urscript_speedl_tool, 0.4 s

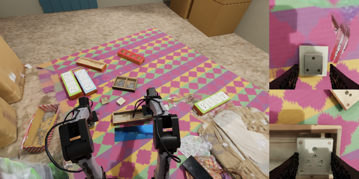R 103 824 489, -3 96 28, 99 -1 15, 51. L -298 839 427, -12 96 25, 90 0 45, 50. Camera 881, 0 76 65, 100 0 0

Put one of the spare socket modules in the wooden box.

speedl(in_tool([-0.004, 0.000, 0.019, 0.00, -0.05, 0.00]), a=5) # right
rq_move(128) # right
speedl(in_tool([0.000, -0.001, 0.000, -0.01, -0.01, 0.00]), a=5) # left
rq_move(117) # left
